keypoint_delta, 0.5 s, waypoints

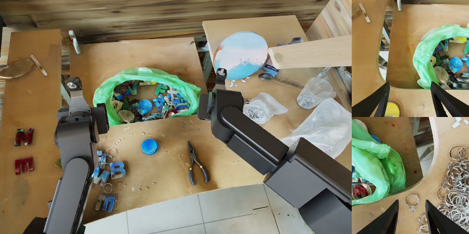R 171 652 336, 3 94 33, 100 -1 -9, 40. L -172 600 291, -14 73 67, 98 0 20, 60. Camera 750, 9 90 43, 100 -10 0

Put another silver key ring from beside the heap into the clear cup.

R499527498495500501504500500 L500500500505500501496500499
